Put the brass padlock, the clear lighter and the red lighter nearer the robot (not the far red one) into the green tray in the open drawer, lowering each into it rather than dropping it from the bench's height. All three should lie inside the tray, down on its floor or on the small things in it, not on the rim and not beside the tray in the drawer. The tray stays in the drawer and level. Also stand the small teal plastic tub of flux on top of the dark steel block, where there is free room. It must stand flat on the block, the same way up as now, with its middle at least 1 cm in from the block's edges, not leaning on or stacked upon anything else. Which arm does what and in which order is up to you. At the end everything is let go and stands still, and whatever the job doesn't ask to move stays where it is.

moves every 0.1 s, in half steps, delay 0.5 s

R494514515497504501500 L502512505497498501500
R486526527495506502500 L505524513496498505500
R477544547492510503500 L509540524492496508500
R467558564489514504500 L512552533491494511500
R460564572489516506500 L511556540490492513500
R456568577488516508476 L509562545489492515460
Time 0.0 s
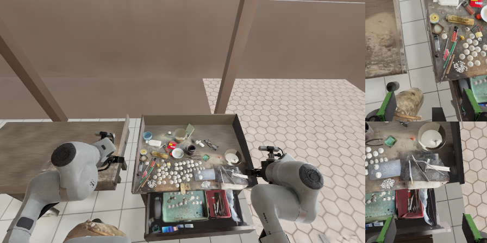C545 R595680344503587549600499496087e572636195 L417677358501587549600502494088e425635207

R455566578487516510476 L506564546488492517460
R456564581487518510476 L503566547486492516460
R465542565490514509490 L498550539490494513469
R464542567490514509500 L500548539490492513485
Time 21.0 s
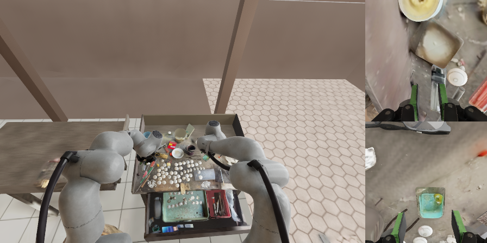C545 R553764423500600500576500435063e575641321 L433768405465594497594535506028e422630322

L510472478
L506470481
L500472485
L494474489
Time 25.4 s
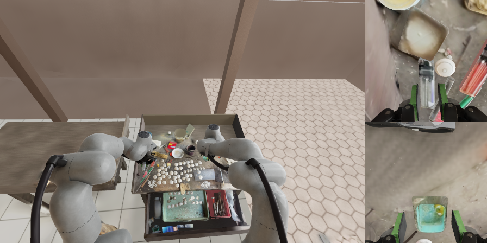C545 R554772422499600500576501435063e576644323 L436771402488599498599512502028e416628319

R504500500 L497502503
R504500500501504498460 L497502501499500502472
R503500499501504498460 L498500499499500502472
R501500498501502498460 L500500500500500500472
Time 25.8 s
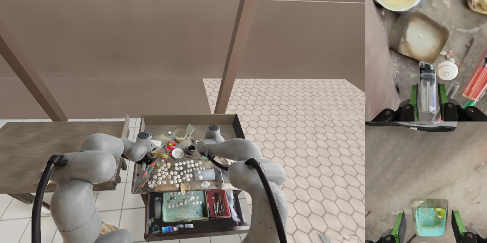C545 R554773422499600500576501435063e576645324 L435773402487599499599513502028e416629320

R499500497499500497460 L500500500500500500480
R497500497499500497461 L500500500500500500480
R497500497498500499461 L500500500500500500480
R498500495500500500461
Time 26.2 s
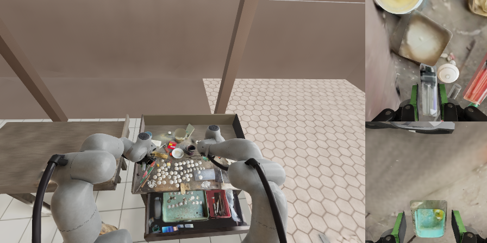C545 R554773422499600500575501434057e576645324 L435773403486599500599514501025e416629321

R500500496
R500500496
R500500496
R500500496
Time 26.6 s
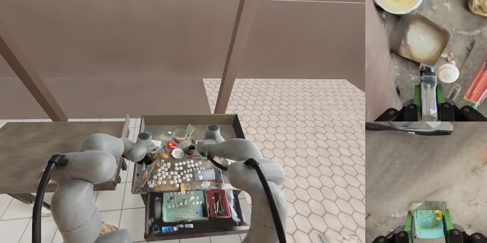C545 R554773423500600500575500434039e575645324 L435773403486599500599514502021e416629321

R500500496
R500500496
R500500496
R500500496
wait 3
R501480498 L500480500
R501462498 L500460500
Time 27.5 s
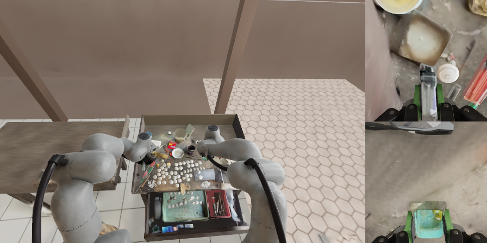C545 R554773423500600501575500434039e575645323 L435773403486599500599514502021e416629321

R500430489497516501490 L518436479498514499490
R498400480497530501490 L535416454496528498490
R498408455497538501490 L549424428495538498490
R494426434498540504490 L553440403495538498490
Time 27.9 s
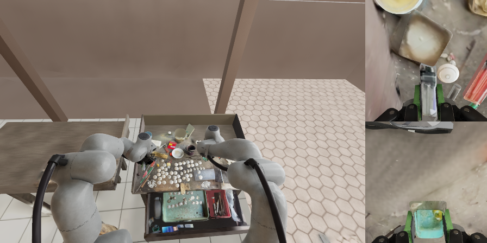C545 R554773422500600501575500434039e575644323 L435773403486599500599514502021e416629320

R491450420498538504490 L549460393494536499490
R494470414498536504490 L547474392493536497490
R493480416501536503490 L549480397495536496490
R492484422503536503490 L549482403495536496490
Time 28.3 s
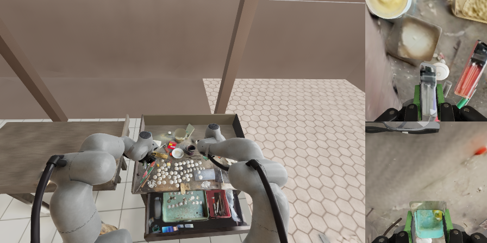C545 R555765421501600501568500427039e575640319 L440767403487599502599513491021e417626317

R492484424502538505490 L549482403497536497490
R492482424502538505490 L548482405497536497490
R493478427502536505490 L547482407497534497490
R494490434503536503490 L545480408496534498490
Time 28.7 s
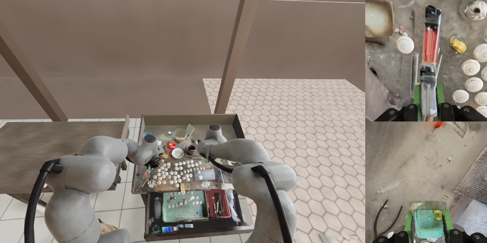C545 R554761410502600499555498417039e574632312 L449765392488599502596512475021e421622311

R493502440503536503490 L545480408498536499490
R490512448505536504490 L544480410500536500490
R490516467504528506490 L544482410500536500490
R492516488502522505490 L544482410500536500490
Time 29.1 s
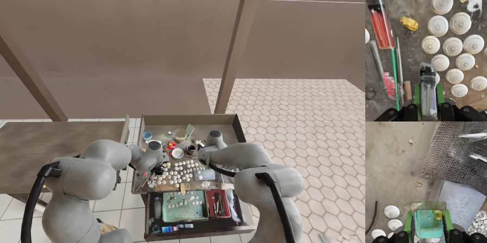C545 R554761397502600498539498408039e573626305 L459765380491600502590509457021e424619307

R494514504503516503490 L539484415500536500490
R494510515503512503490 L539484417500536500490
R489512519503508503490 L539486417502536501490
R489514521502504505490 L535486419502534501490
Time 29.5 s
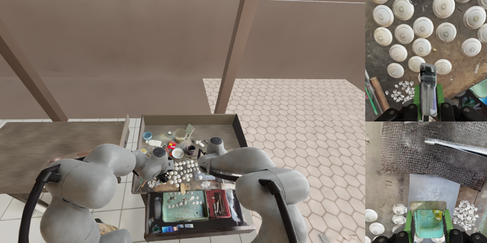C545 R553765385502600499521498402039e572622300 L470765368494600501580506440021e428616301

R490512522502504505490 L535494419502534501490
R490508524 L534502421504536502490
R490504524 L532508427504536502490
R490500524 L526530435502536501490
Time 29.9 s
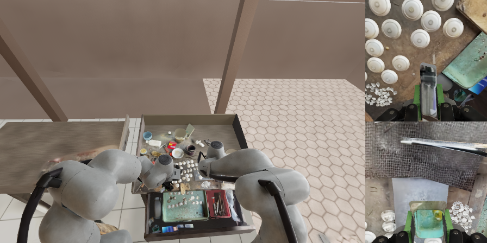C545 R554767383502600499516499401039e571622300 L479765358496600501569503428021e431615297

R490500524 L520548443502538501490
R490500524 L520564450498534499490
R490500522 L519586456493532497490
R494500519 L515600465489532495490
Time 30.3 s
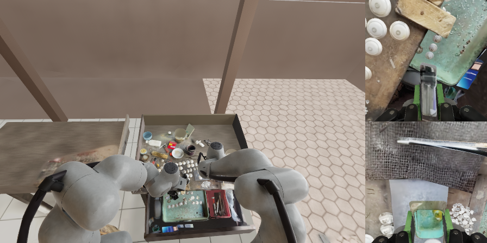C545 R554768383502600499516499401039e571623301 L488766346498600500555502417021e434614294

R496502514 L514604478489532495490
R499502508500498500523 L512608488491530496490
R499502502500498500523 L511608494493528497490
R501500498500498500523 L511606496493526497490
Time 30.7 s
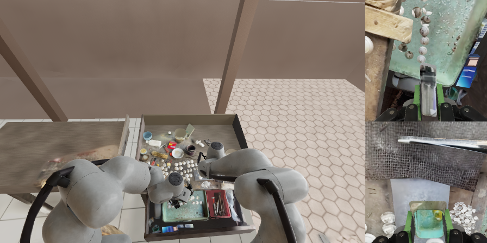C545 R553768384501600500514499401039e571623301 L492771339497600505537506407021e436616298

R502498496500498500520 L512604499495518498490
R502498496500500500507 L513602501496508498490
R502498496 L512590503
R502498496 L513574501
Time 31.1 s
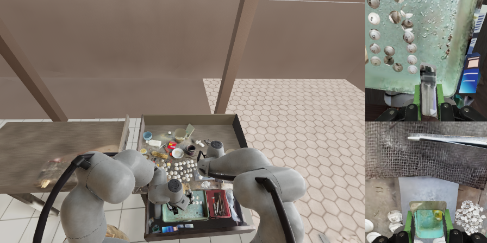C545 R552769386500600500514500401041e571624302 L493785335499600502521503402021e440624313

R502498496 L513560501
R502478496 L512544503
R502458496 L509534504
R511430500 L509520504
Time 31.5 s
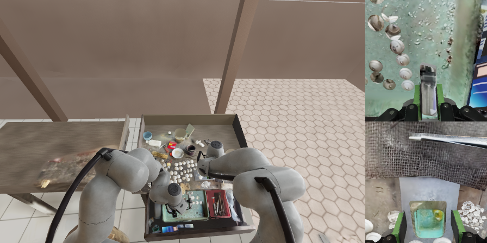C545 R552769386500600500514500401062e571624303 L493800335499600500512500401021e447636324

R522406501 L507510503
R528400501 L507502503
R548408506 L508496501
R566422509 L506496501
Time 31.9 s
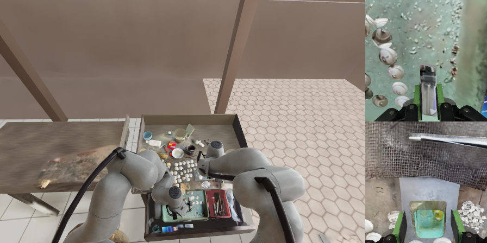C545 R552769386500600500514500401062e571623302 L493810334498600500512500401021e453644329

R579434513 L507496499
R564456508 L504496500
R559462510 L503496499
R551468509
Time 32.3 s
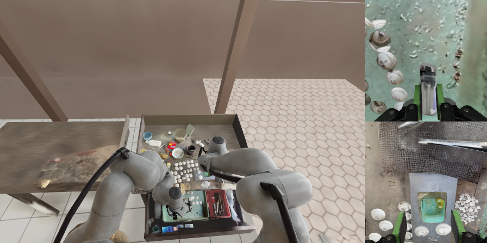C545 R554758388500600501514501401062e572620297 L493813335499600500512500401021e454647330

R549468508
R545468507
R540470504
R530474500
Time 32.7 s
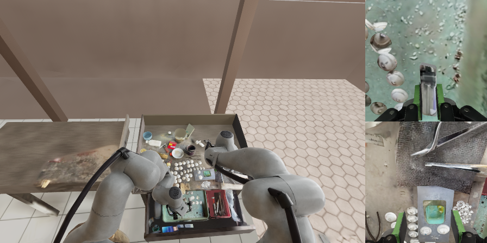C545 R564749391500600501514501401062e574618293 L494812335499600500512500401021e455647330

R524478500 L499498502500502500514
R522478499 L499498502500502500512
R523480497 L499498502500502500512
R523478497 L499498502500502500507
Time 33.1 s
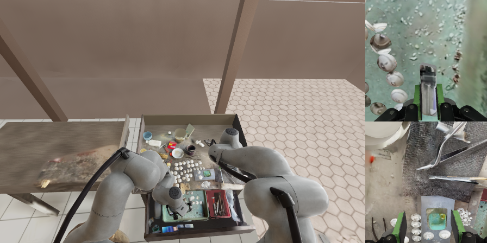C545 R571747393500600501514501401062e576617292 L494812335500600500512500401021e455647330

R525478498
R523478497
R518482495
R511484494
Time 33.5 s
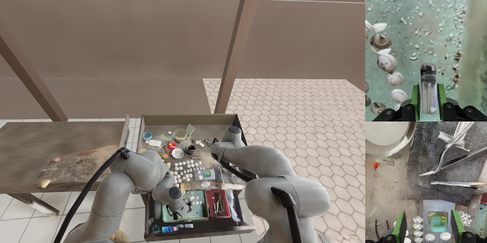C545 R574745394500600501514501401062e576617292 L494812335500600500512500401030e455647330

R508486492
R508486492
R508488492
R507488494
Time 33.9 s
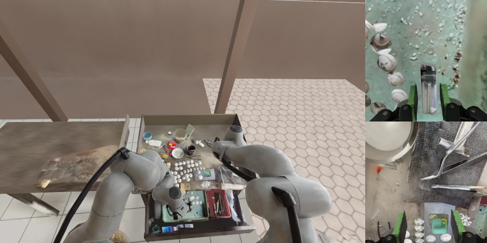C545 R576744395500600501514501401062e577617292 L494812335500600500512500401033e455647330

R504492495
R500496496
hold
R496502498
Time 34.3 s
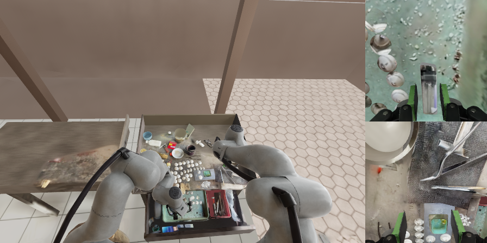C545 R577743395500600501514501401062e577617292 L494812335500600500511500401033e455647330

R498504499
hold
hold
hold
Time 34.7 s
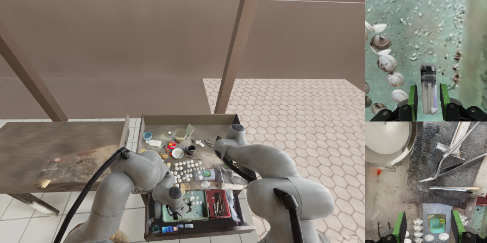C545 R578742395500600500514500401062e577617291 L494812335500600500511500401033e455647330

hold
hold
hold
hold
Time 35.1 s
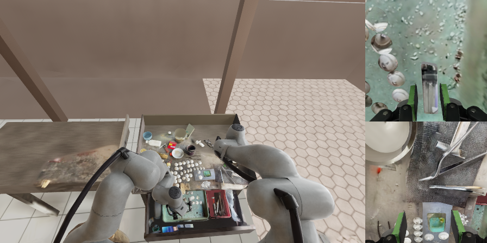C545 R577742394500600500514500401062e577617291 L494812335500600500511500401033e454647330

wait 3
L501480498
L499460497
L497420497500498500500
L488388497
L481358498503484503508
L475342498504474506508
L470334498504466506507
L469336497504464506500
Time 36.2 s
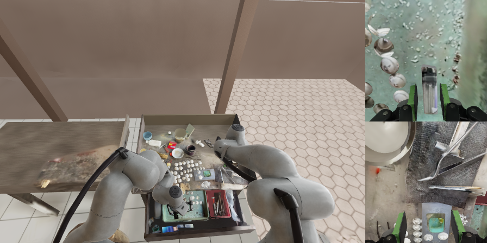C545 R577742394500600500514500401062e577617291 L496810335501600499511499401033e453644328

L458346516506462507500
L447356536508462508500
L440392563508466508500
L437424579508468506500
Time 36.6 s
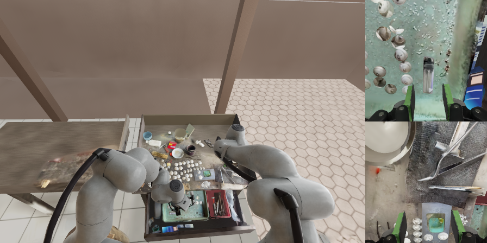C545 R577742394500600500514500401062e577617291 L498792336503600497520497402040e443631319

L444446587507470505500
L459468589504472502500
L469480591501472498500
L475488598501472498500
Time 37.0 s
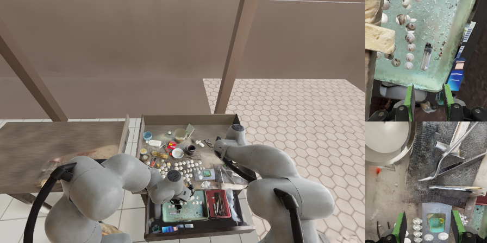C545 R577742394500600500514500401062e577617291 L495769337502600496539496408040e435616298

L490492578499478497500
L494500578497478497500
L494506583496476494500
L487508595498472495500
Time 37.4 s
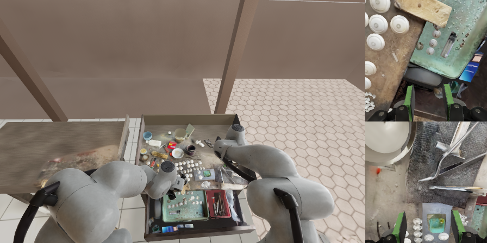C545 R577742394500600500514500401062e577617291 L484762348499600500552501415040e436612287

L494510578496478494500
L491512581495478496500
L489514585495476496500
L481512599497472497500
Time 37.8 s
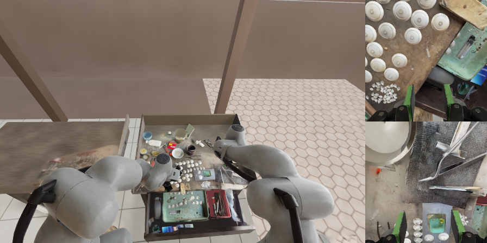C545 R577742394500600500514500401062e577617291 L477760359498600502561503421040e433612289

L489512580497478497500
L485516583499478497500
L483516589498476499500
L476516601498474499500
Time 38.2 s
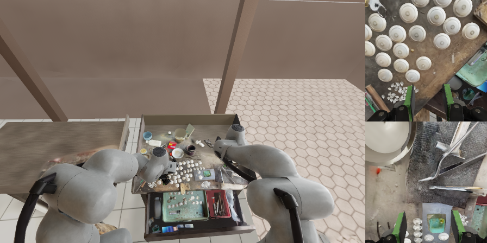C545 R577742394500600500514500401062e577617291 L473760368499600501570501428040e430614295

L485516583498480499500
L484518587498478499500
L480520590497476501500
L474520600497472501500
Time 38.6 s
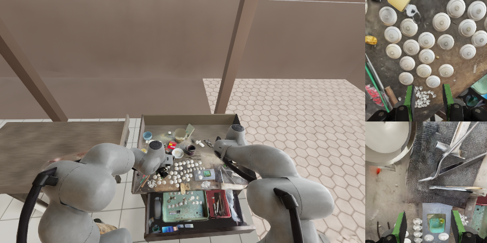C545 R577742394500600500514500401062e577617291 L468759378500600501577501436040e426616301

L481520583499478502500
L481524583499480502500
L482524575499480502500
L482524575498482504500
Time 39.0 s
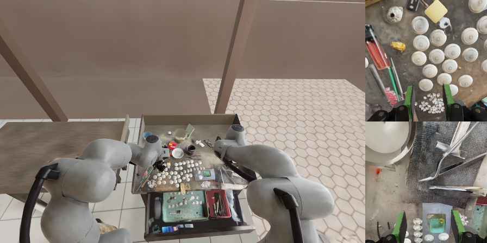C545 R577742394500600500514500401062e577617291 L463759388501600501583500445040e423619306

L482522571498482504500
L485522563498484504500
L490522552498488504500
L491524546498490504500
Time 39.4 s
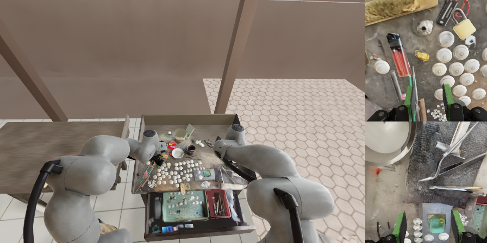C545 R577742394500600500514500401062e577617291 L458759397501600501589499454040e421621311

L492522542498490504500
L492522542498490504500
L490522544498490504500
L490522544500490504500
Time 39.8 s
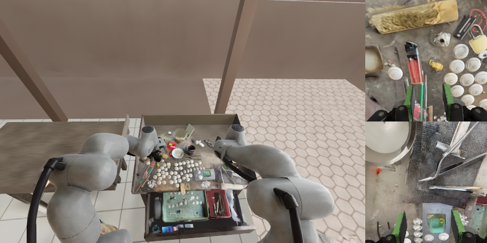C545 R577742394500600500514500401062e577617291 L456759404502600500592499460040e420624315

L491524542500490504500
L494524534498492504500
L497524531498494504500
L499522528498496504500
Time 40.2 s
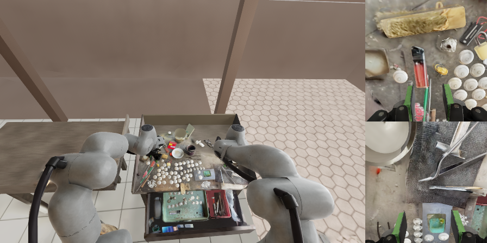C545 R577742394500600500514500401062e577617291 L454759407502600500593498462040e419625316

L500522526498496504500
L499522523500496504500
L499522523500496504500
L499520523
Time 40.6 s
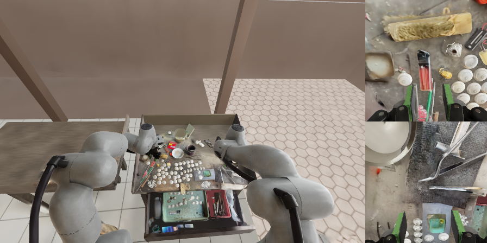C545 R577742394500600500514500401062e577617291 L453759409502600500593498465040e419626317

L501516518
L499508513
L498502505
L497496501
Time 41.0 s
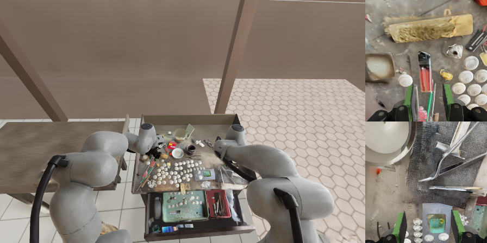C545 R577742394500600500514500401062e577617291 L453760410501600500594499465040e419627318

L497492497
L498492495
L498492495
L498492495
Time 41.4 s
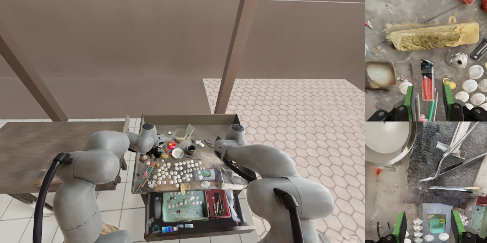C545 R578742394500600500514500401062e577617291 L453763412500600500594499466040e419629321

L498492495
L498492495
L498492495
L499494493
L499496493
L499498493
L501500494
L501500494
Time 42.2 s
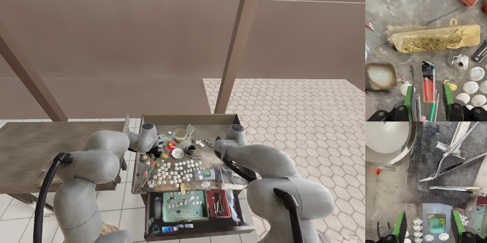C545 R578742394500600500514500401062e577617291 L453762413500600500594500466040e419630322

hold
hold
hold
hold
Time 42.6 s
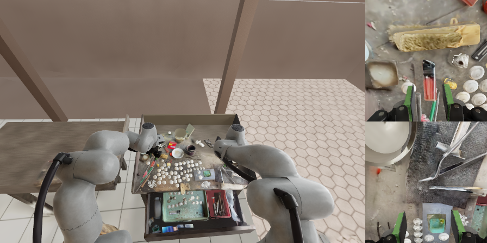C545 R578742394500600500514500401062e577617291 L453762413500600500594500466040e419629321

hold
L504516506500498500492
L505532509500498500492
L505532509500498500492
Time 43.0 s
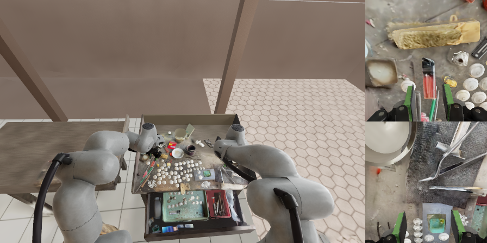C545 R577742394500600500514500401062e577617291 L453762412500600500594500466040e419629321

L504542511
L504548515
L504548517
L505548518
L505546519
L505544519
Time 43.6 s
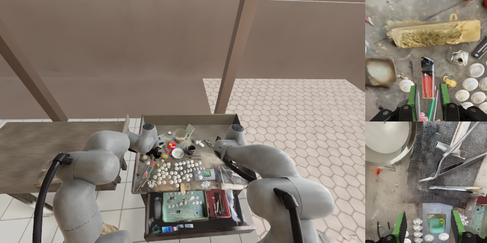C545 R577742394500600500514500401062e577617291 L453763411499600500594501467032e419629321

L504544521
L504544521
L504544521
L504538521
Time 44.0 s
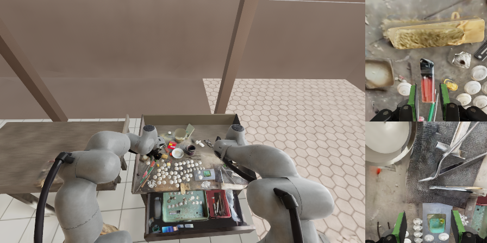C545 R577742394500600500514500401062e577617291 L453766411499600499594501467032e420630322

L504534521
L506528522
L505524524
L505524524
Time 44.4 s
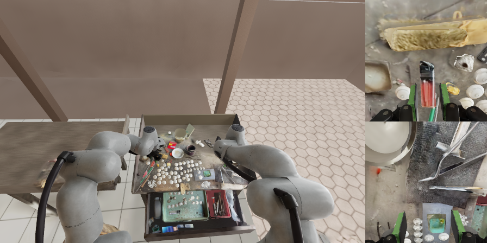C545 R577742394500600500514500401062e577617291 L453769411499600499594501467032e419632324

L503524523
L505522519501498498468
L504518515501498498468
L502510510501500498469
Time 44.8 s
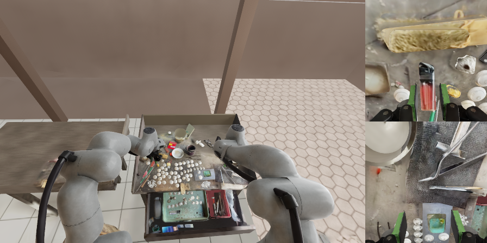C545 R577742394500600500514500401062e577617291 L453770410499600499594501467032e419632325

L500506504501500498479
L500506500498500499479
L501506498498500499479
L499506497
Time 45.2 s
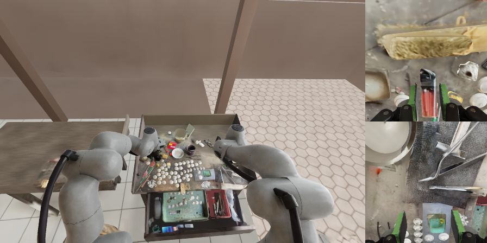C545 R577742394500600500514500401062e577617291 L453772412499600500595501468027e420634326

L500506496
L500506496
L500506496
L500506496
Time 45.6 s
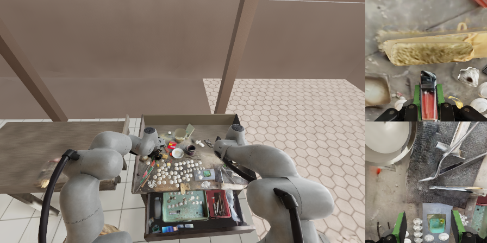C545 R577742394500600500514500401062e577617291 L453773414500600500595500468021e420635327

L500506496
L500506496
L500506496
L500506496
L500506496
L500506496
L500506496
L500484496
L500464496
L519442471498512499490
L540420448498522499490
L555426419497528501490
L557438400496530500490
L552454387495528502490
L532466403495522502490
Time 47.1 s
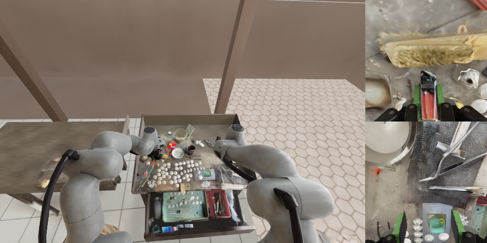C545 R577742394500600500514500401062e577617291 L454772415500600501595500468021e420635327

L530472406497522503490
L536474409499522502490
L544474404500524500490
L534474417500520500490
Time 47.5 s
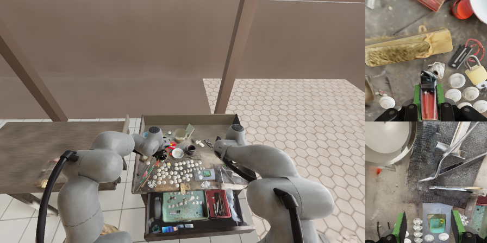C545 R577742394500600500514500401062e577617291 L464766409501600501590500456021e422631324

L533472414499522502490
L534472412501524503490
L541474407501526503490
L529474419501522503490
